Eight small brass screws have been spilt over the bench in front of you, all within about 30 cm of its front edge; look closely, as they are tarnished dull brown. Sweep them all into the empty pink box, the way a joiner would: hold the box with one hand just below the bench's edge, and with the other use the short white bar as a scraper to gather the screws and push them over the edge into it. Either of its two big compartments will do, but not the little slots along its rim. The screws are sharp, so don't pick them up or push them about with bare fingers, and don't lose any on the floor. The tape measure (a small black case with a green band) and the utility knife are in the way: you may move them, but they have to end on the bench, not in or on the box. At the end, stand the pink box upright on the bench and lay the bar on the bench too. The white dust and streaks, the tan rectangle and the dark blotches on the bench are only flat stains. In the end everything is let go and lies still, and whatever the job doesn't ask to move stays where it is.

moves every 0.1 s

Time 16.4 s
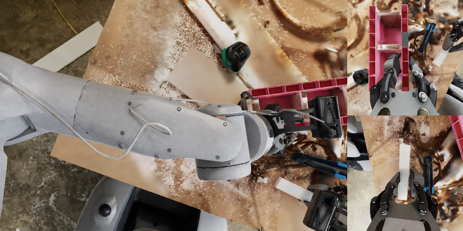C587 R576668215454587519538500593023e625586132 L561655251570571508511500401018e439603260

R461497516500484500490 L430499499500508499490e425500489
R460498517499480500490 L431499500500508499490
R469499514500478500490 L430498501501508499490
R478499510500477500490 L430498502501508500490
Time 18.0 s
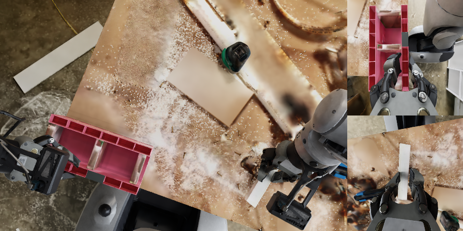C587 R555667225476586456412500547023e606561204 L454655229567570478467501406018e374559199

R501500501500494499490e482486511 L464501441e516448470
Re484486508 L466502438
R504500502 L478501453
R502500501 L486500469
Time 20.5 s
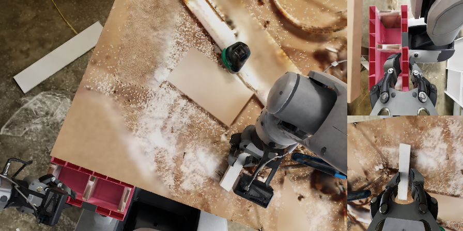C587 R542674232479587455410501544023e589563216 L444690209566571476468498405018e374572213

R471501514e470501513 L532498518
R474501514 L538498505
R474501514 L542498494
R472500513 L537497489
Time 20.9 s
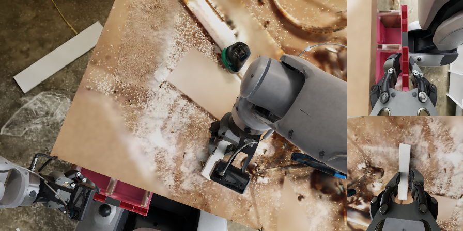C587 R531675239479587455410501544023e579565221 L458690212566571477468499405018e375577218

R471500513e470504509 L528498490
R471501513e468504508 L514500494
R474501514 L505499497
R473501514
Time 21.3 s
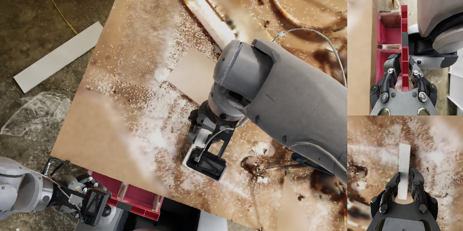C587 R521674245479587455410500544023e568567224 L465689209567571476467499406018e376580220

R472501513
R471501512
R471501513
R471501513
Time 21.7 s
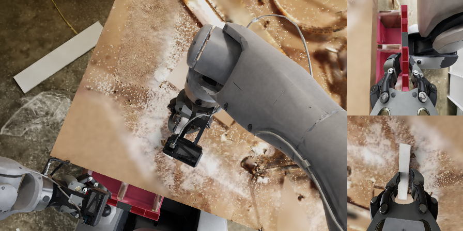C587 R509674251478587455410500544023e557573225 L465689209567571476467499405018e376580220

R473502513
R478502510
R481502507
R494495503499503500490
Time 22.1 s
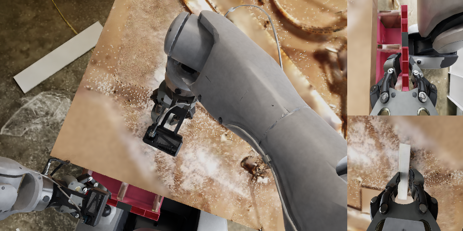C587 R501674256478587455410500544023e550578226 L465689209567571476467499406018e376580220

R504488499499505500490
R509484508500513500490
R507484518500521500490
R505491525500527501490
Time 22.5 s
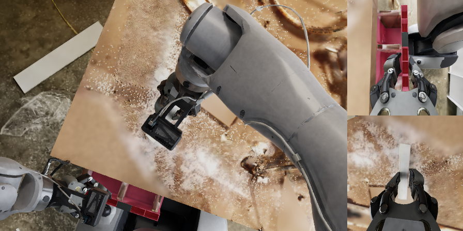C587 R503669261469587462423501564023e556574226 L465689209567571476467499406018e376580220

R503496527500529501490
R503499526499529501490
R506501528500529499490
R507501529500529498490
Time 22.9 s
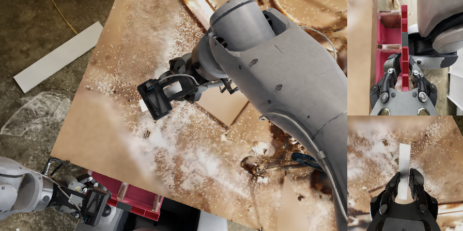C587 R503668273454586479458500591023e560572225 L465689209567571476467499406018e376580220

R506500527499530499490
R506500527500529500490
R506500525500527499490
R505500518499520499490e511500499
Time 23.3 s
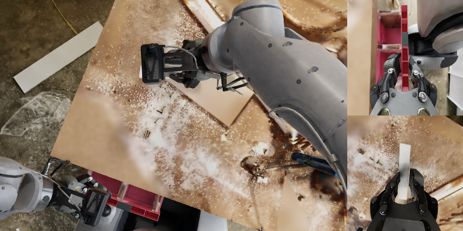C587 R504668283450586497495500600023e562569225 L465689209567571476467499406018e376580220

R503500511500512500490e513504500
R498500504499506502490
R498501499
R498501498
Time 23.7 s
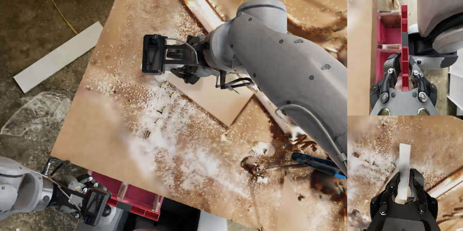C587 R505668286451587502505500600023e565570225 L465689209567571476467499406018e376580220

R498500499
R498500498
R498500498
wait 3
R500508501
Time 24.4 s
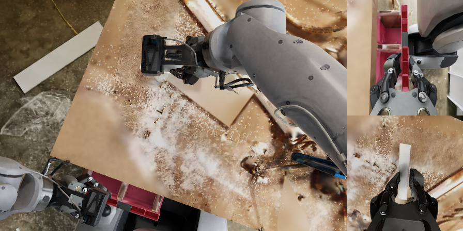C587 R505669286450587502505501600023e564570225 L465689209567571476467499406018e376580220

R500515502
R500517501
R500515500
R499509489e513504499
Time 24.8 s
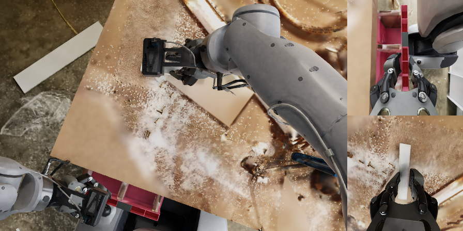C587 R505674286450587501505501600023e564575225 L465689209567571476467499406018e376580220

R498503479501502500490e521493497
R496499469499504501490
R498500466499505500490
R498500466499508500490
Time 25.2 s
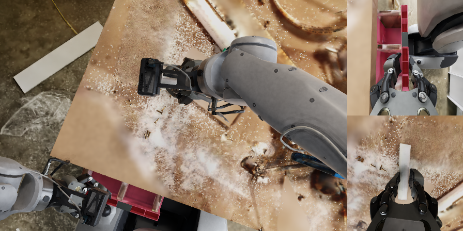C587 R503675276450586507513500599023e572569223 L465689209567571476467499406018e376580220

R498500466499511500490
R497500466499511499490
R495500465499511499490e516493494
R492500466499509500490e514498496
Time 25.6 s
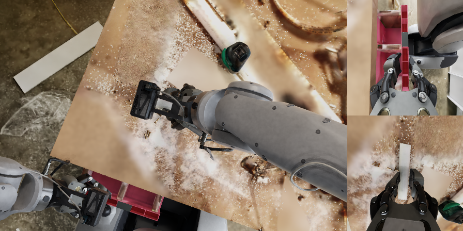C587 R501675264453587516530499595023e577564221 L465689209567571476467499406018e376580220

R490500466498507501490
R489500468499503500490
R488500468
R487500470499493500490
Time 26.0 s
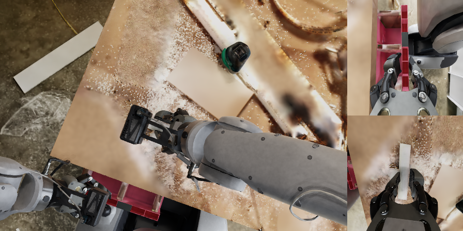C587 R497675253453587518535500594023e578563221 L465689209567571476467499406018e376580220

R486500471499487500490
R488500472500486500490
R489500471500487500490e499501501
R492500473500491500490e501502500
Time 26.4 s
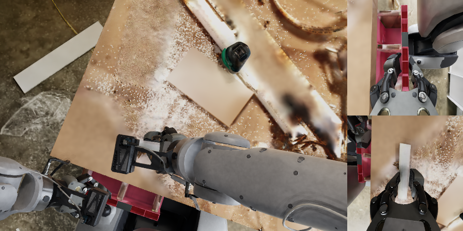C587 R492675240451587508516500599023e576563221 L465689209567571476467499406018e376580220

R494500475500494501490
R496500483500497500490
R498500489500498500490
R499500494
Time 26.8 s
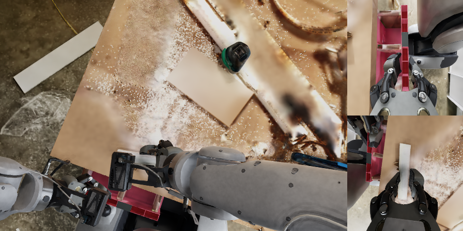C587 R490675234450587506512501599023e576563221 L465689209567571476467499406018e376580220

R500499498
hold
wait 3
R499500494 L498500501
R498500487 L496500501
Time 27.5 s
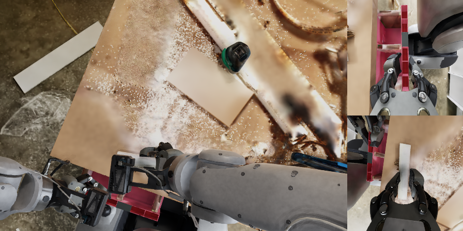C587 R490674233450587506512500599023e576563221 L465689209567571476467499406018e376580220

R497500483 L495501502
R496500483 L494502503
R496500483 L494501503
R496500483 L493501503
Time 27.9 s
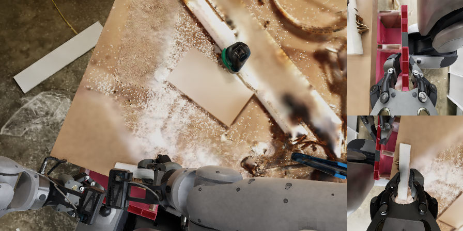C587 R489675226451587506512500599023e575563221 L463689210567570476467499406018e376579220

R496500483 L495501502
R496500483499499500490 L498501501
R496500482499497500490
R496500482500496500490e500505501
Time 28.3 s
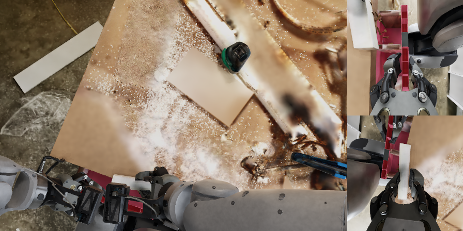C587 R488675220450587504510501600023e574563222 L462689210567571476467499405018e376579219

R497500489e502505501
R498500495
R505495505500503500490
R510491510500505500490
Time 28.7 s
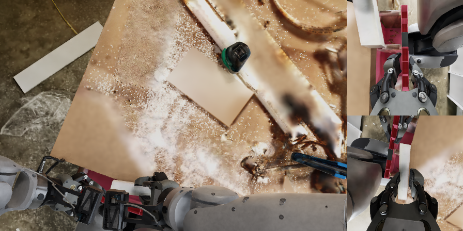C587 R488673218450587504509501600023e576563221 L462689210567571476467499405018e376579219

R521487517500506500490
R530484521500507500490
R522490515501506500490
R509497507
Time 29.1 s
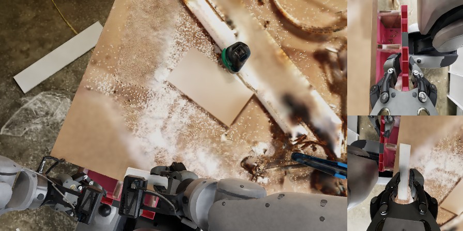C587 R496669224451587508516500599023e584559217 L462689210567571476467499406018e376579219

hold
hold
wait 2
R509499501 L491500503
R517499501 L483500506
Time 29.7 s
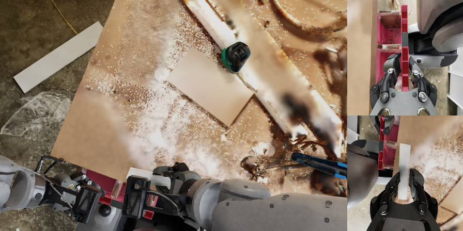C587 R498669224450586508517500599023e586558215 L460689211567570476467499406018e375578219

R538498502 L471501509
R554497503 L465501509
R557500505 L466502500
R551503505e537498471 L471502489
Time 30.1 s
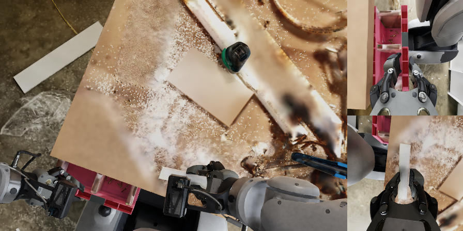C587 R517669224450586508515500599023e597554207 L448689212567571477467500406018e374573215

R531510502e524509485 L476501481
R514516502 L478502481
R503515500 L488486489
R501511500 L495471495
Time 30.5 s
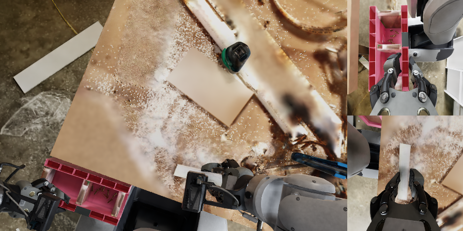C587 R523673225450586509517500599023e602557205 L441686207566571476467499406018e374567210

R500505499 L502456500
R500502500 L502450501
R500501500500500500533 L502448502
R500501500500500500533 L501449502e516454472
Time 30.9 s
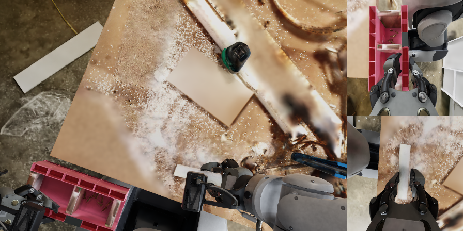C587 R523674225450586508517500599036e602558205 L441667207567571476467499406018e376552197

R500501500500500500527 L505456507e516463480
R500501500500500500509 L507464510
L518480526
L527494540
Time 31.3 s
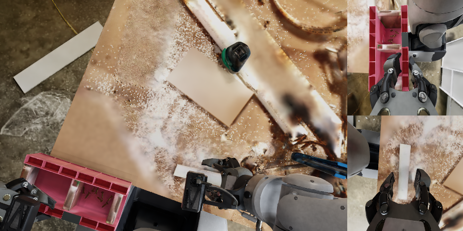C587 R523674225450586508517500599054e603557205 L446655214566571476468498405018e379545194

R503492500 L533500548
R505484499 L533501550
R511466497 L532503548
R515453495 L531504545e497535539
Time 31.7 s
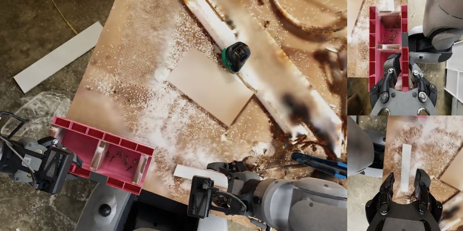C587 R525668223450586507516501599054e604553201 L457656231566571476468498405018e374558204

R513459499 L520511529e500527531
R509471501e514487471 L510519513
R505486500e510497484 L503517503
R500493501 L501511500
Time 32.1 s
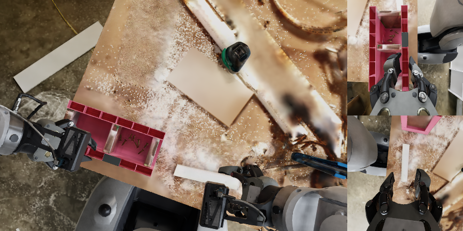C587 R529656223450586508517500599054e609546189 L463662239567571477467500406018e374567214

L500505499
L500502498
L500501498500500500530
L500501498500501500530
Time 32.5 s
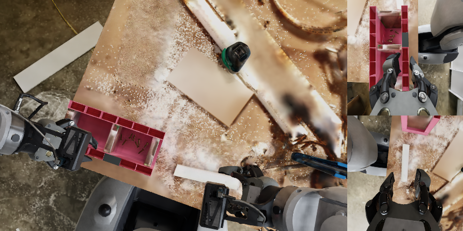C587 R529656223450586508517500599054e609546189 L463663239567571477467500406031e375568214

L500500498499501500524
L500500499499500500507
hold
hold
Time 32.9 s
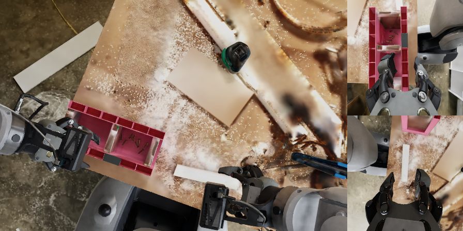C587 R529656223450586508517500599054e609546189 L463663239567571476467500406047e374567214

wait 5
L498492500
L496484501
L493466504
L490453505
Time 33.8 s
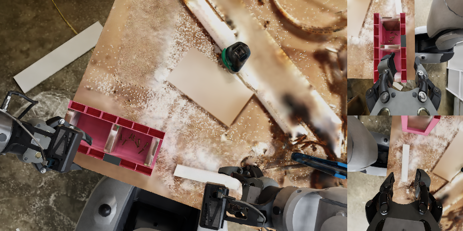C587 R529656223450586508517500599054e609546189 L460656239566571475467498406047e374564211

L492460506
L495473505
L498487502e504486497
L500495501e503490501
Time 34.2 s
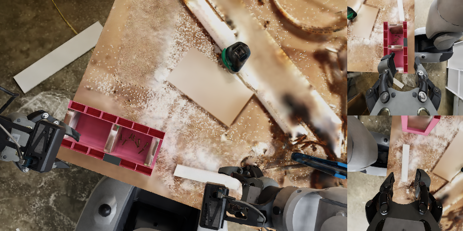C587 R529656223450586508517500599054e609546189 L458644241567571476467500406047e375556205

L500500498
hold
hold
hold
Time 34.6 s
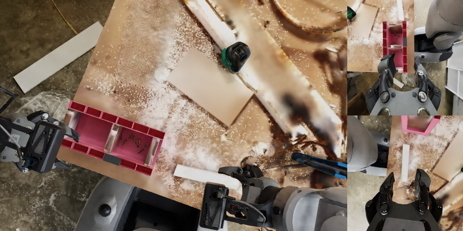C587 R529656223450586508517500599054e609546189 L458644241567571476467499406047e375555205

hold
hold
hold
hold
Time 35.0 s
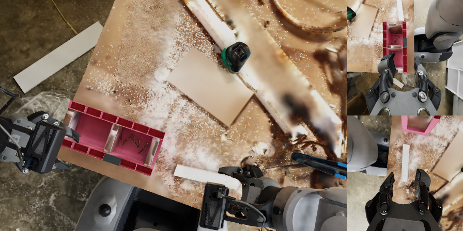C587 R529656223450586508517500599054e609546189 L458644241567571476467499406047e375555205

hold
hold
hold
hold
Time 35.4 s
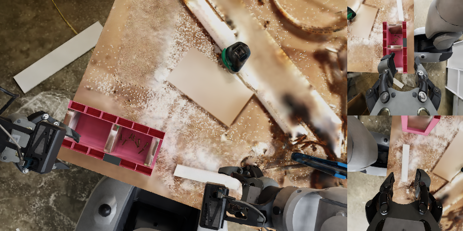C587 R529656223450586508517500599054e609546189 L458644241567571476467499406047e375555205

done
